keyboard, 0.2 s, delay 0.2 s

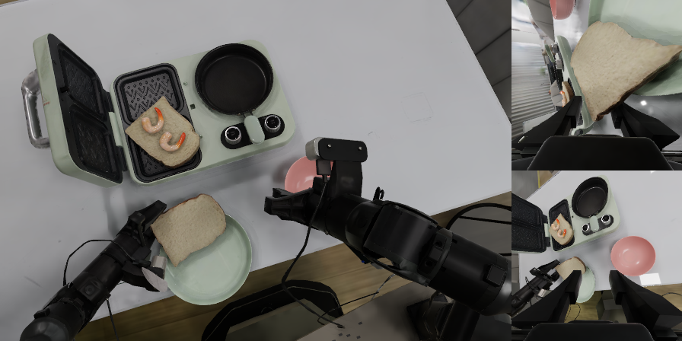R 67 552 118, -37 84 39, 92 38 5, 42. L -187 712 109, 42 54 73, -29 84 -45, 42. Camera 763, 1 96 27, 100 -1 0

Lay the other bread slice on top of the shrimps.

R> x1 L> r2 w1 x2
